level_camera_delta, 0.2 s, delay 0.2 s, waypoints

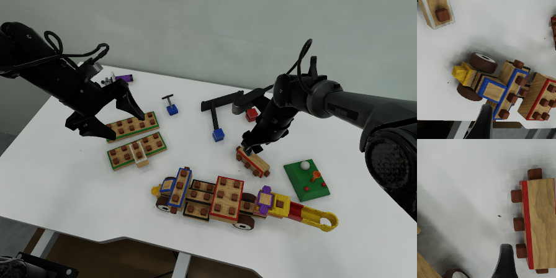R 121 535 357, -18 98 10, 80 9 59, 58. L -172 415 328, 52 85 3, 82 -51 24, 73. Camera 643, 0 82 57, 100 0 0

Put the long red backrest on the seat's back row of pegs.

R488529515504494493501 L472501507497495489501
